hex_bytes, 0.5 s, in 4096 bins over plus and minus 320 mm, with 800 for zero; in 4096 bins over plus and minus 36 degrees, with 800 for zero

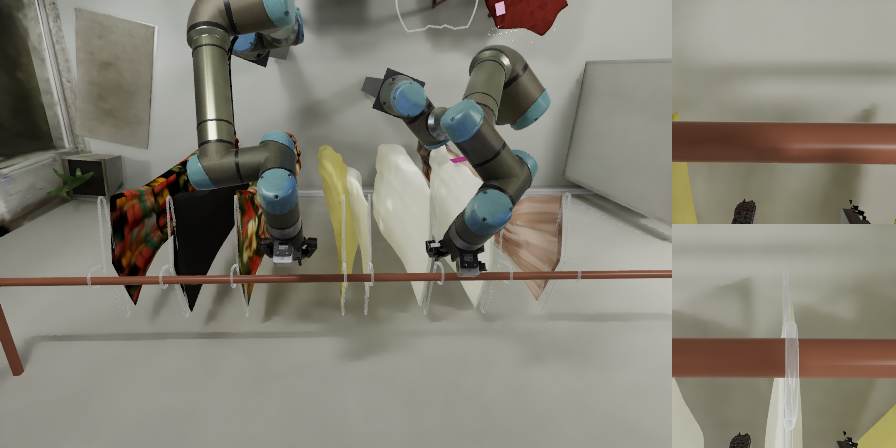R 298 909 -442, 0 74 -67, -100 0 0, 38. L -93 917 -450, 0 61 -79, -100 0 0, 38. Camera 2011, 2 93 -36, 100 -2 0

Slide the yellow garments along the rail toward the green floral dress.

8008008008008008009117B552E7A67F98777F9911
